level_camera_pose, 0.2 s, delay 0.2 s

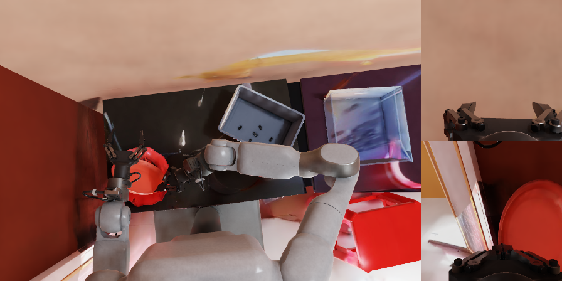R -192 1217 -94, -73 52 -44, -42 15 89, 2. L -267 1089 118, 5 26 97, 100 1 -6, 89. Camera 1408, 0 100 7, 100 0 0
R452804227427552456458515589002 L433772280505526597600501494089

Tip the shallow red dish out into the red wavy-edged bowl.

R467801231433570475461495592000
